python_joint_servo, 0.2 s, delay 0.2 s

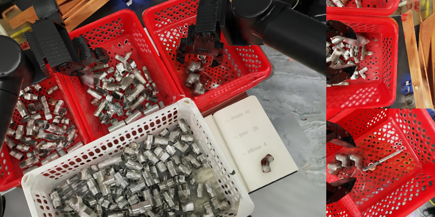R joints -77 -24 89 -60 -151 33 -68, 551 -130 49, 12 -4 -99, -29 -96 0, 47. L joints -51 28 -39 -71 120 49 70, 573 160 75, 31 -12 -94, 25 -95 21, 31. Camera 164 31 806, 33 -5 -94, -16 -99 0
right.servo_j([-1.344, -0.419, 1.548, -1.039, -2.633, 0.573, -1.187])
right.gripper.move(0.047)
left.servo_j([-0.890, 0.484, -0.684, -1.237, 2.090, 0.863, 1.228])
left.gripper.move(0.031)

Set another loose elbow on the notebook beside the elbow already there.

right.servo_j([-1.331, -0.395, 1.563, -0.985, -2.606, 0.592, -1.142])
right.gripper.move(0.048)
left.servo_j([-0.858, 0.557, -0.619, -1.422, 2.266, 0.845, 1.429])
left.gripper.move(0.032)
